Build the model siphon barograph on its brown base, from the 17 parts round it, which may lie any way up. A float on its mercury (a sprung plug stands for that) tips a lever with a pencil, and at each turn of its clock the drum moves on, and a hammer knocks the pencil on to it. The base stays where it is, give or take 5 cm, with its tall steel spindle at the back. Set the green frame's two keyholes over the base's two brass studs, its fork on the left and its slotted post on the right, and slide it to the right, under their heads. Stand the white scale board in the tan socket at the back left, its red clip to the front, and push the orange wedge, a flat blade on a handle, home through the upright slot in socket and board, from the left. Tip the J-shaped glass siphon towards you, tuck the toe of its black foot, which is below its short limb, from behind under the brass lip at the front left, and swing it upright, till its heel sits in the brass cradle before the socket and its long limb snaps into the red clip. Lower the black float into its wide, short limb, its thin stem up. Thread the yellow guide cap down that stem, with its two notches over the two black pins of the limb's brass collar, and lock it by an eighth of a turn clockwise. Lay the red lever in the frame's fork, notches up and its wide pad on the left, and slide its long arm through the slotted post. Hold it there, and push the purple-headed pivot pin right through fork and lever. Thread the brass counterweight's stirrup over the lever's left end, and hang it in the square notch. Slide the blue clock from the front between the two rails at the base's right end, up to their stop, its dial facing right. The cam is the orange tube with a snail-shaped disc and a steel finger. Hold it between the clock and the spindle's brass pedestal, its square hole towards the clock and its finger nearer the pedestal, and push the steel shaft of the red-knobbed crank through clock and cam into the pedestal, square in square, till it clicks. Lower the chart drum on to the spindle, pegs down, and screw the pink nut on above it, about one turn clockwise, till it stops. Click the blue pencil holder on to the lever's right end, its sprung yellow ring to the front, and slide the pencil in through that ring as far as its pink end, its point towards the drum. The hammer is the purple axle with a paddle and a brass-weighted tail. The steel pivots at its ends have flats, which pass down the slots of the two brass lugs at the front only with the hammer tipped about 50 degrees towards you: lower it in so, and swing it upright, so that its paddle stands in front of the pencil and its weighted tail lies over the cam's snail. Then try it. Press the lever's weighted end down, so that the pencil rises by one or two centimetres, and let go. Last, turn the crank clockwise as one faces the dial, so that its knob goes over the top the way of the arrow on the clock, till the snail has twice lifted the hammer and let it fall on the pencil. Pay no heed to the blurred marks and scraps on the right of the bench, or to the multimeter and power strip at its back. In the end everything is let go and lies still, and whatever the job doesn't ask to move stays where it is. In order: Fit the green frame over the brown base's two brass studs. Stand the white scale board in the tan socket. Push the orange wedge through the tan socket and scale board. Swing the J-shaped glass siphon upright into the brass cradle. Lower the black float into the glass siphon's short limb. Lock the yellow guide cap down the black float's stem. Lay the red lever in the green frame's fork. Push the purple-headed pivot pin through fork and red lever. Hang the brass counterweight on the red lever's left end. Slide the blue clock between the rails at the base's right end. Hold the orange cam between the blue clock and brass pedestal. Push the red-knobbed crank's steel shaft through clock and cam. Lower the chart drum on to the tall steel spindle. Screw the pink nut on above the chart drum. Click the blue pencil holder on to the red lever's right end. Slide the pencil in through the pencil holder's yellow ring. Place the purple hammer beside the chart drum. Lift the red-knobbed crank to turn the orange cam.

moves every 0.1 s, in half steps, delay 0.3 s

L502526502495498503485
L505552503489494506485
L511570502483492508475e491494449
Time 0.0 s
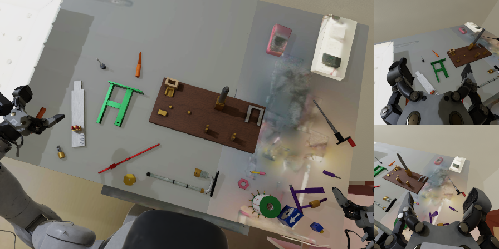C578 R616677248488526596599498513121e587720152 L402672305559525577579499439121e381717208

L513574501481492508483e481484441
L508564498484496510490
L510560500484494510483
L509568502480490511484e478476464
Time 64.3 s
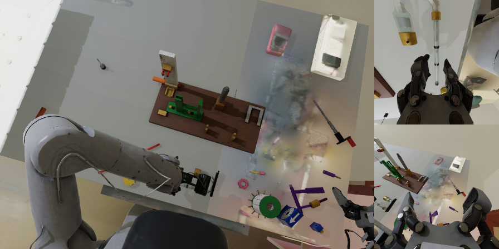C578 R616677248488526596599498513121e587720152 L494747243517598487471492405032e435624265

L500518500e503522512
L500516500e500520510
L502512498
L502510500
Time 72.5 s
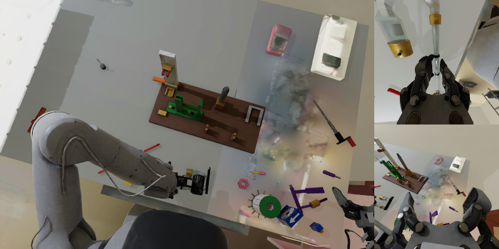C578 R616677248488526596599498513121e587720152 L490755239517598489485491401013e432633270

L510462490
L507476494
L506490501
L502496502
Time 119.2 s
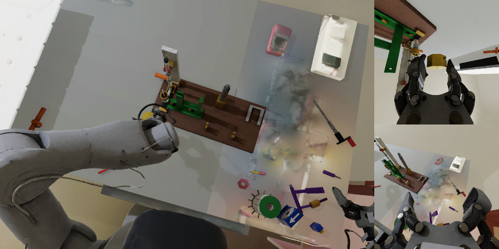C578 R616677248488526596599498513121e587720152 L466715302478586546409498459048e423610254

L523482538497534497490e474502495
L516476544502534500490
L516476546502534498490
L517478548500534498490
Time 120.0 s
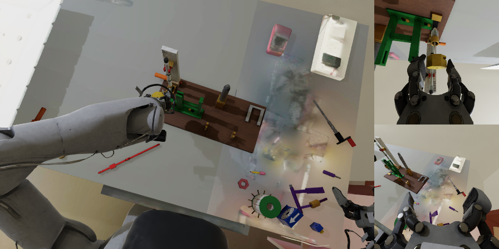C578 R616677248488526596599498513121e587720152 L476708318507587549401501514048e411614255

L503492524500510502490
L502508510
L499516506500502500490
L500520502
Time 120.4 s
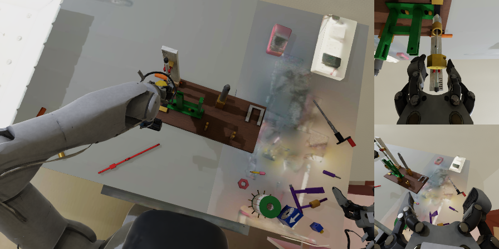C578 R616677248488526596599498513121e587720152 L478704326514586548405499530048e414611253

L498514502
L498512502500502500490
L499512504
L498514502
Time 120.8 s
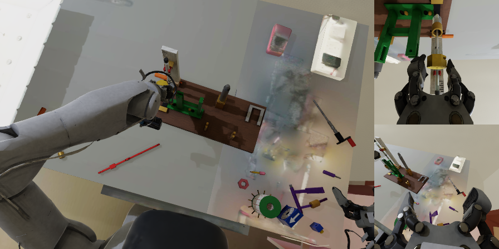C578 R616677248488526596599498513121e587720152 L478707327515587548405499532048e415612254

L500512502
L500508502
hold
hold
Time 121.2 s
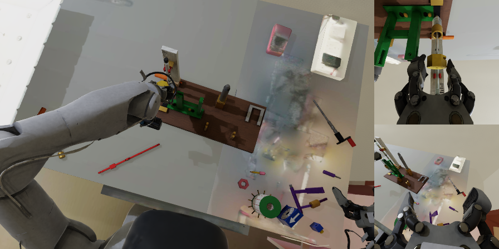C578 R616677248488526596599498513121e587720152 L479709327516587548405499533048e415613255

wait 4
L498514500
L498528500
L498524498
L497522497
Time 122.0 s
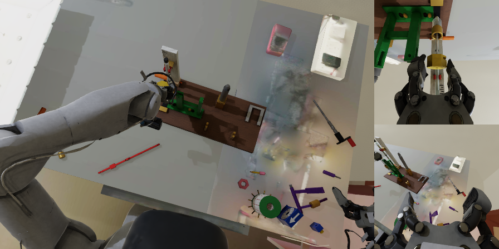C578 R616677248488526596599498513121e587720152 L479710328516586548405499533048e415614256

L499520496500502500490
L499522496
L497518497
L498514498
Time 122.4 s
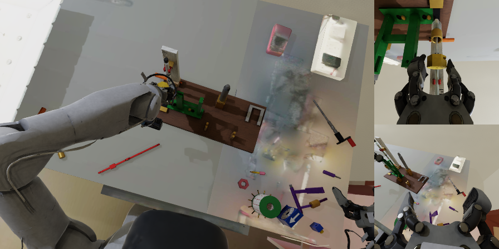C578 R616677248488526596599498513121e587720152 L478714328516586548405499533048e416616258

L500512498
L500510498
L499510496
L500510498
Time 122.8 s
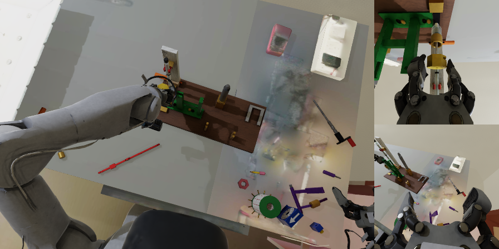C578 R616677248488526596599498513121e587720152 L478718328516586548406499533048e416617259

L500512498
L498508498
hold
hold
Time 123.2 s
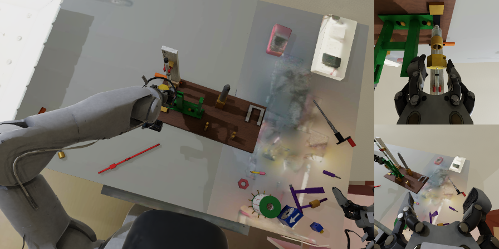C578 R616677248488526596599498513121e587720152 L478719328516586548406499533048e416618260

hold
L500512500
L500522500
L500520498
L500516500
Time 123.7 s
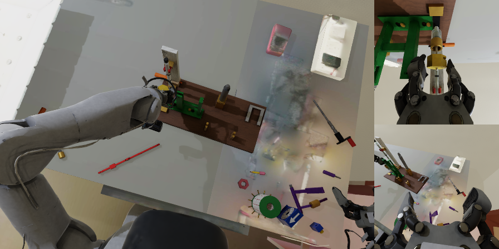C578 R616677248488526596599498513121e587720152 L478720328516586548406499533048e416618260

L500514502
L500514500
L500512500
L500508500
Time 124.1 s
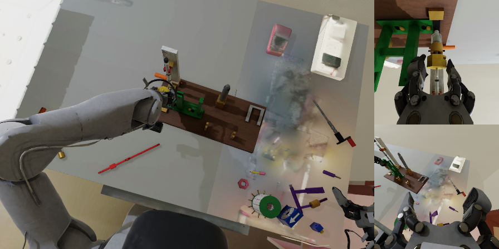C578 R616677248488526596599498513121e587720152 L478724327516586548406499533048e417620262

L500506502
L500504502
L500506500
L500506500
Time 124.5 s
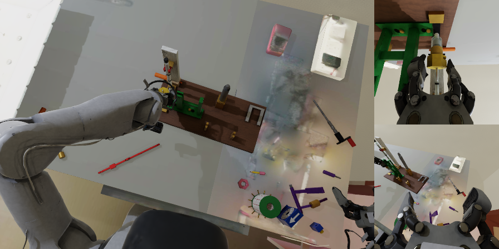C578 R616677248488526596599498513121e587720152 L478726327516586548406499533048e417621262

L500506500
L500506500
L500504500
hold
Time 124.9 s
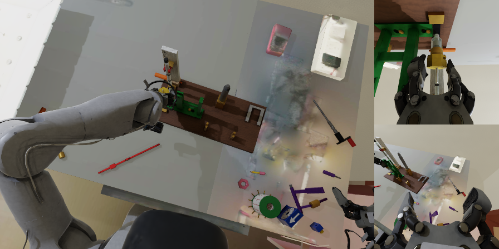C578 R616677248488526596599498513121e587720152 L478727328516586548406499533048e418622263

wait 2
L500506500
L500510500
L500508500
L500506500
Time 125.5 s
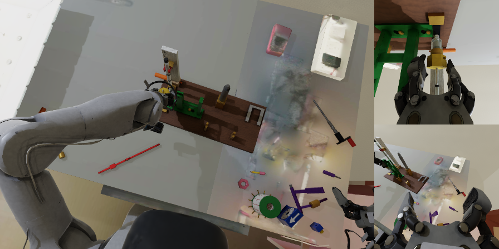C578 R616677248488526596599498513121e587720152 L478728328516586548406499533048e418622263

L500508500
L500508500
hold
hold
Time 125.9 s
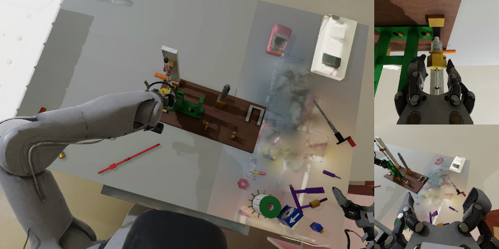C578 R616677248488526596599498513121e587720152 L478729328516586548406499533048e418623264

L500500500502518500490
L502500500502534500490
L498500498500536500490
L498500498498536500490
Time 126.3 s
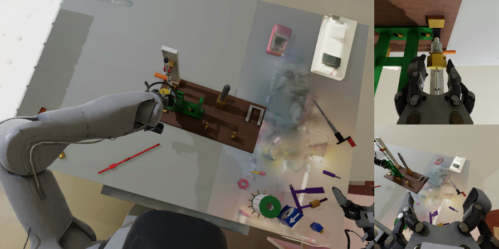C578 R616677248488526596599498513121e587720152 L479730328517586548407499536048e418623264

L498500500498536500490
L498500500500536500490
L498500500500536500490
L498500500500536500490
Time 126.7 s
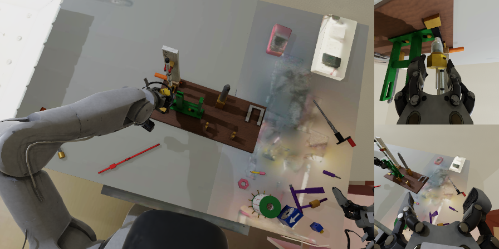C578 R616677248488526596599498513121e587720152 L479730328530586541420499560048e416622263

L498500500500536500490
L498500500500536500490
L498500500500536500490
L498500500500536500490e490520510
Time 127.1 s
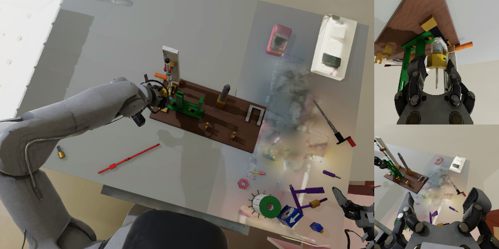C578 R616677248488526596599498513121e587720152 L479730327540586531440499580048e414623263

L498500502500520498490e489514506
hold
hold
hold
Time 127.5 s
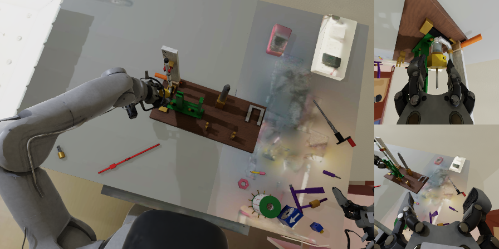C578 R616677248488526596599498513121e587720152 L479730327546586520462499593048e413625264

hold
L500500500500500500514
L500500500500500500510
L500500500500500500508
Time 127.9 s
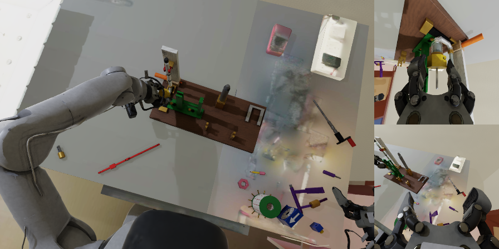C578 R616677248488526596599498513121e587720152 L479730327547586519463499593048e412626265

hold
hold
hold
hold
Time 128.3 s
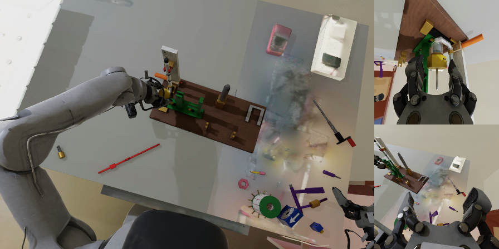C578 R616677248488526596599498513121e587720152 L479730327547586519463499593057e412626264

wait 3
R500500500500500500485 L489476496
R500500500500500500485 L476452491
R500500500500500500475e504482464 L473454489489492488500
R500500500500500500483e506474454 L479470490479484478500
R500506498496500499475 L476482493476480476500
R500504500498500500482 L478482494477480478500
R500500500500500500474 L478484494477478478500
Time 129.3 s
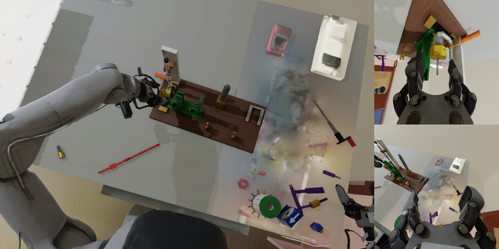C578 R616676248488525596599498513098e587719149 L476722325552584516461507592057e406623261

R500500500500500500483e502482473 L478484494477478478500
R500500500500500500479e504480471 L476488493477478478500
R500504498498500498486 L478488493477478478500
R500502500500500500492 L480488492475476481500
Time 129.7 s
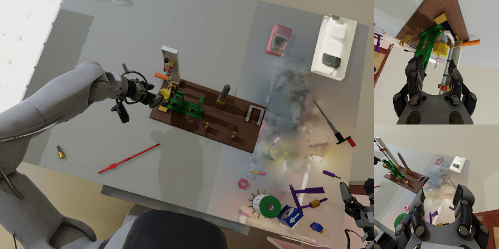C578 R616677248488526596599498513068e588717146 L472718323563577511451529582057e398626259

L479490490476476483500
L479490490476476483500e459518482
Re501490487 L479490490474474485500e459518480
Re501490487 L484486491474474485500
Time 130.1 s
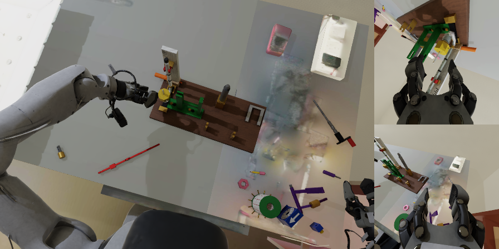C578 R617677248488526596599498513051e588715142 L468715322572568510444550566057e391629257

L488484490476474485500
L484488491477472489500
L481490488476472491500
R475508506499494496500 L483488489476472491500
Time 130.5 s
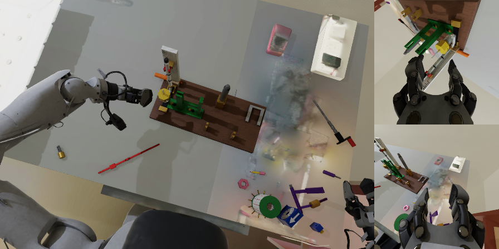C578 R617677248488526596599499513051e588714141 L464713321577562513440567544057e384632253

R452520513497488495500 L484488491477472491500
R436532518495482495500 L486488491479474490500
R434534518497480495500 L486490493482476492500
R446528514497484495500 L489492494485482495500
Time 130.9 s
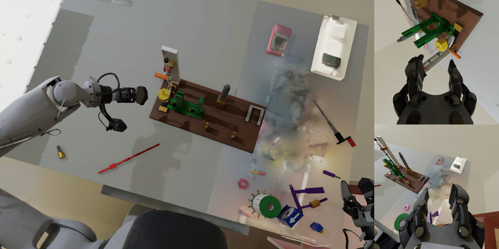C578 R613678249486526595599497515051e588714141 L461711319578560519438576518057e378633248

R444528514497482495500 L490492494485482495500
R438530516496478493500 L489492494484480493500e474518477
R440530515494480493500 L489492494487480495500e474520477
R440528515494480493500 L491490496487480495500
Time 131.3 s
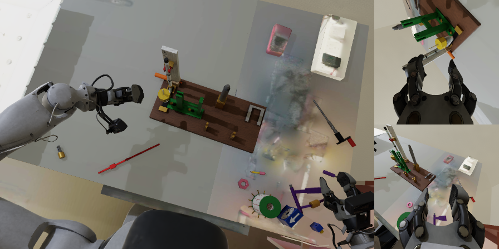C578 R601683252475529592596493528051e587714140 L458709318577559524440580498057e373634243

R434530516496478491500 L493488495484480493500
R442528517496480493500 L491492496487480495500
R440524515496480493500 L489492496487480495500
R436524516496478491500 L489490494484480493500
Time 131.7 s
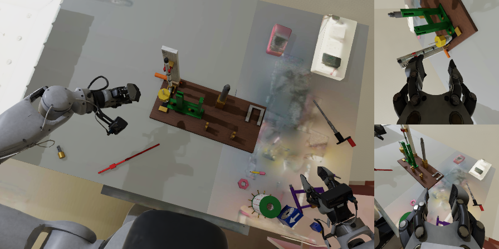C578 R589689255463534587590489542051e588714141 L455707318575559529444581480057e369637238

R437522514496478491500 L490492494486480493500
R439522513496480493500 L490492494487480495500
R434522514496478491500 L490492494484480493500
R435522512496478491500 L491488496486482493500e484530481
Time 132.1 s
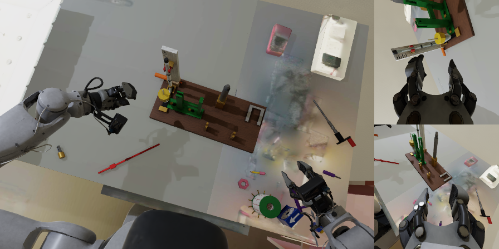C578 R577695258453538580582485555051e591712143 L453705317573560534452580463057e366640234

R435520512496480493500 L491490496486482493500e484534481
R431520513496480493500 L493488495486480493500
R433518513496480491500e537466527 L491490496484480493500
R433518513496480491500e539460530 L490490494484482493500
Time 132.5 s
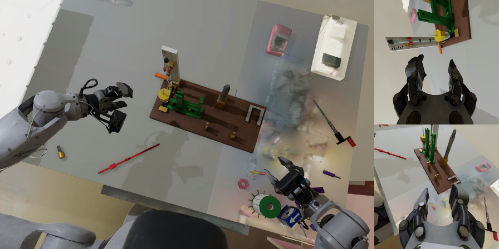C578 R564699261445543571572483567051e596709147 L450704316570561538461576448057e363644230

R431520511496480491500 L489492496486482493500
R433518511496482491500 L489492494486482493500
R433518511496482491500 L489494494484482493500
R431516511496480491500 L487492497484482493500
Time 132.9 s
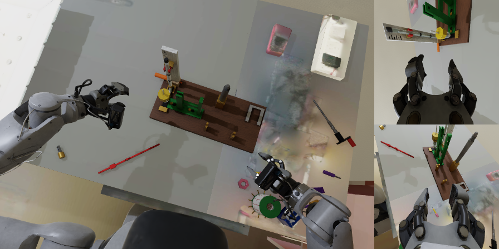C578 R550703263438548562562481577051e602703153 L448702316568562541474572435057e361646227

R433514511498482490500 L487494495484482493500
R436512514498482490500 L487494495484482493500
R429510513498482492500 L487494495484482491500
R428506516499482494500 L485494497484482491500
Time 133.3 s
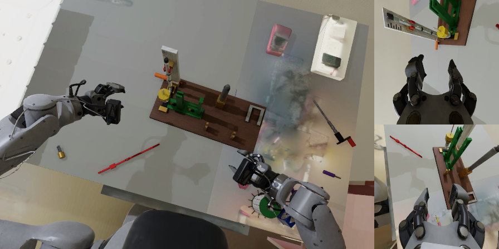C578 R536707265433554552550481585051e608699164 L446700315566562542487565425057e361642224

R425508514497480495500 L485494495482482492500
R425510514496480493500 L485494495482484492500
R429508511498482492500 L485494497484484491500
R429510511498480492500 L483494498483484489500
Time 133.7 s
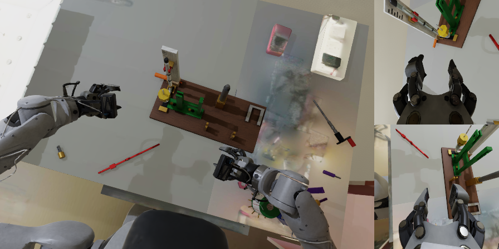C578 R523711267431560541538481591051e604705179 L443698315565563543502555417057e362638222

R427514512496478491500 L483492498483484489500
R431512511496480491500e471488576 L481494498484484491500e510472492
R430512509496480491500e475478573 L483494498483484489500e510472492
R433518511497478488500 L481494496481484488500
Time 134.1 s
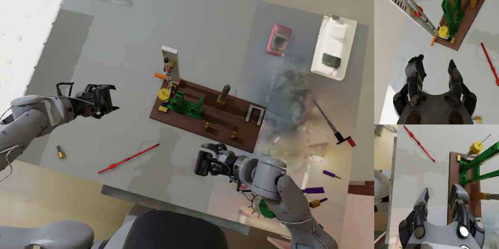C578 R510714269431565530524481595051e597709195 L441696314565563542516544411057e363634220

R438516507498480490500 L483496496481486490500
R436516508496480491500e467470565 L481494498483486487500
R432522509495478489500e464460571 L481494496481486486500
R442520508497480488500 L481496498483486487500
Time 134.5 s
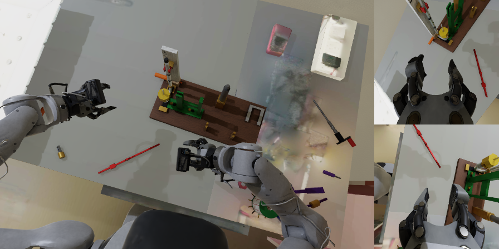C578 R497718271432571518509483598051e591706210 L439694313566562541529530409057e365630219

R440520507495480489500 L481494498483486487500
R436526506495478487500e448462561 L481494496481486486500
R442522505496480491500e459454554 L481494498483488487500
R446526506497480488500 L481496496483488487500
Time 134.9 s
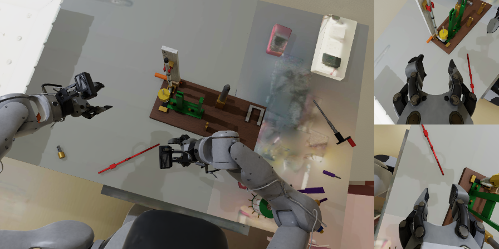C578 R485722273436576506493486599051e583701222 L436693312569561540540514409057e366628217

R442532506497480486500 L479496496481488486500
R441528501495480489500 L481496496483490487500
R441530503495480489500e437456540 L481496498483488487500
R439534503495480489500e427452539 L478496494480488484500
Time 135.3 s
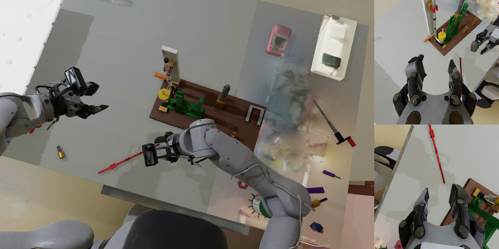C578 R473728274442581495478490597051e573695232 L433690311573558538548498412057e367625216

R448532505499482486500 L479498496482490485500
R447538499498486490500 L477498497482488485500
R445548493498486492500 L476496493478486482500
R461540492497490495500e448492507 L478498494483488487500
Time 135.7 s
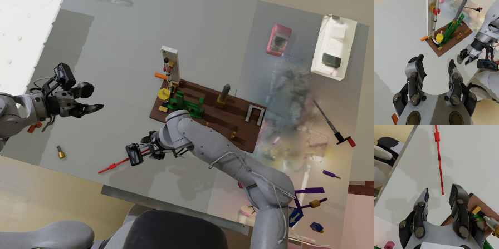C578 R462735274449585484464496593051e559689239 L430688310576553536552481417057e368623216

R480516494e479484507 L476498495482488485500e494508491
R498504502 L476494491477486478500e490512490
L472492492476484475500
L469492490476482476500
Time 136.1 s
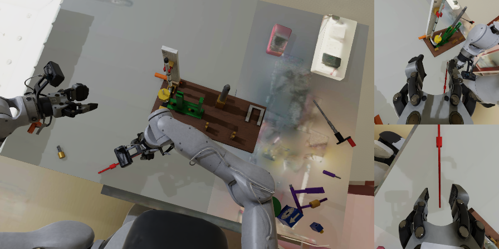C578 R453742273454586479457499590051e547688241 L427687309580549535556464425057e369621216

L463496488476480476500
Re503478505 L462498486476480476500e489510478
Re504476507 L460500484476480476500e483516469
R505500505 L462490484482478473500
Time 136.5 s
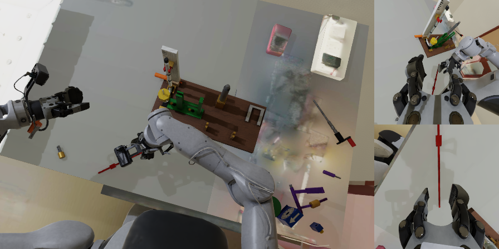C578 R453742273455587479457499590051e547686242 L422684307584539537554442439057e369621214

L459494482485478477500
L463498481486480483500
L470500484487484486500e490514461
Re503482503 L475498487492488490500e483524459
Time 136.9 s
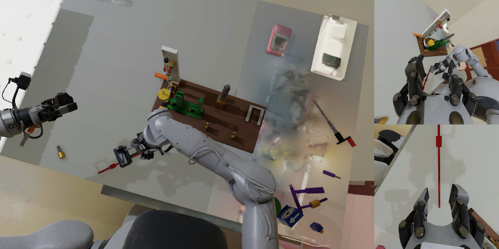C578 R453742273455587479456499590051e547684242 L414683304584530545550425457057e368622210

Re503478505 L481492490498492490500
R505502503 L486496491497494495500
L488498492495494497500
L489500494497494497500e485524470
